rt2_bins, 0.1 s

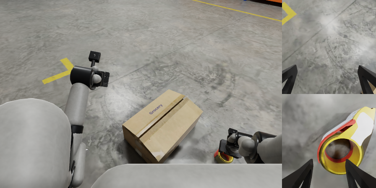R 388 -436 100, 23 -12 -97, -41 -91 1, 49. L 600 274 470, 76 10 -64, -3 -98 -19, 89. Base. Camera 66 61 909, 69 -1 -72, 0 -100 1

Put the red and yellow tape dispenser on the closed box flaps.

0 129 130 128 129 129 128 115 128 128 128 128 128 128 3 128 128 128
